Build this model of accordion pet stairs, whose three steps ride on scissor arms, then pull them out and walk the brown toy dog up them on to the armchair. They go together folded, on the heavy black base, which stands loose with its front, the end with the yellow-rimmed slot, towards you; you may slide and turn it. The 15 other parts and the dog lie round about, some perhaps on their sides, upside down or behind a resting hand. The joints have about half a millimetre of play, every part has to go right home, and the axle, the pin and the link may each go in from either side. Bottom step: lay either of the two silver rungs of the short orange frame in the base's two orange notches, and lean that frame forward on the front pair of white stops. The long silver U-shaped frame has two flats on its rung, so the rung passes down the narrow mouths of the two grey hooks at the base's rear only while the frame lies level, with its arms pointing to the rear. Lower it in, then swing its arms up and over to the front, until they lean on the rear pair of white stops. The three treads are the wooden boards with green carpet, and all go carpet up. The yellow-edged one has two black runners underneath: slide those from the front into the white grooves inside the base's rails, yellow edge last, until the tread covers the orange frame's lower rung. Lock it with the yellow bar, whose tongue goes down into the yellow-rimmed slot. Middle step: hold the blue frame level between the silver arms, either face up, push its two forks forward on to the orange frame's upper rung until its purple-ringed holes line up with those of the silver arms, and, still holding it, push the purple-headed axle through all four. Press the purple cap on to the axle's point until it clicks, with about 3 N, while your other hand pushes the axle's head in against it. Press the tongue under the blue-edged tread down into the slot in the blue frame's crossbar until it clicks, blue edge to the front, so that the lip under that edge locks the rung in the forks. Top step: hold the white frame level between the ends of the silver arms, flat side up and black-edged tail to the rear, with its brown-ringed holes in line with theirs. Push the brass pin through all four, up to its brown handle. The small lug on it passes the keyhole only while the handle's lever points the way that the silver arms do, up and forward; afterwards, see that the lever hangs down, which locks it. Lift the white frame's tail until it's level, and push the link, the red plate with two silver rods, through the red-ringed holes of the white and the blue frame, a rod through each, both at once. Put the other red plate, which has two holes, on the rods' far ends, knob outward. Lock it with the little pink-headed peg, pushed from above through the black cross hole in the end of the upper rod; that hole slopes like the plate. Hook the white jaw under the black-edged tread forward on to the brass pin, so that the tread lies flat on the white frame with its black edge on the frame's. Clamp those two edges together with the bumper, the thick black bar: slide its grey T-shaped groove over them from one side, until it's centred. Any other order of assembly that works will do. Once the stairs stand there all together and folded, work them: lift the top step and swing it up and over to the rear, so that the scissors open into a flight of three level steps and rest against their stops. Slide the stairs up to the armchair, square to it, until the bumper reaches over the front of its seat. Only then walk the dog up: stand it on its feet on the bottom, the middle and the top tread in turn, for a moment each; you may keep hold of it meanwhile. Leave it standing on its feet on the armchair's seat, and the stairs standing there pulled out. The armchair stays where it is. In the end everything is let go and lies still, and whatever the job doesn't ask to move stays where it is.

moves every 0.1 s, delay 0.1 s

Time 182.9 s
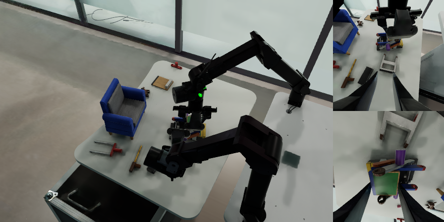C549 R529743445500600495400500509059 L511729402515564575598501480033

R499507500
R500507499
R500508499
R499505499
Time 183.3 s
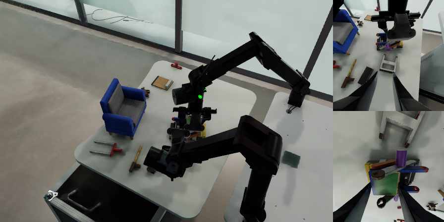C549 R529745445500600496400500509059 L511729402515564575598501480033

R499503499
R499503499
R500503499
R500503499
R499503499
R499502499
R499502499
R499502499499500500516
R499502499499500500516
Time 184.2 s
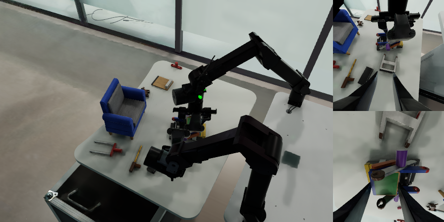C549 R529745445500600496400500509060 L511729402515564575598501480033

R500502499499500500513
R502497501
R501496501
R501496501
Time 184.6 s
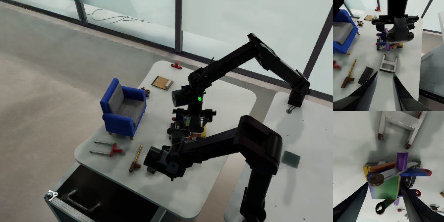C549 R529747445500600495400501509074 L511729402515564575598501480033

R501496501
R500497501
hold
hold
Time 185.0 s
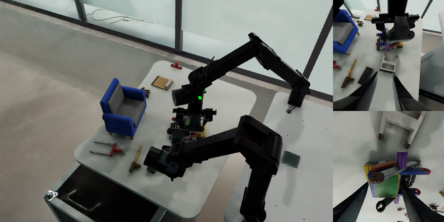C549 R529747445500600495400501509074 L511729402515564575598501480033

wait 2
R501485501498504501500 L502503501494497496500
R502470501497507503500 L504505503489494493500
R502473501497506503500 L503506501489494494500
R504479501495509504500 L503508500487491494500
